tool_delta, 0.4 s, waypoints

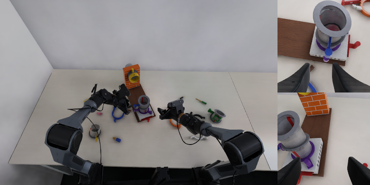R 147 800 444, -51 49 71, 86 23 46, 66. L -62 776 458, 52 80 30, 50 0 -87, 30. Camera 929, 0 82 57, 100 0 0

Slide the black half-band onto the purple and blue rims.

R502580508473484483495 L480485451517491467512
